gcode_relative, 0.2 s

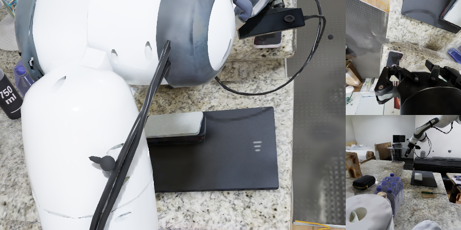R 696 -179 207, 44 17 -88, -20 98 10, 87. Camera -144 -184 789, 69 21 -69, 6 -97 -24

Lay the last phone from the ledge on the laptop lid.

G91 G1 X22.9 Y-18.8 Z-5.7 A-1.9 B2.4 C-8.9 S87.6
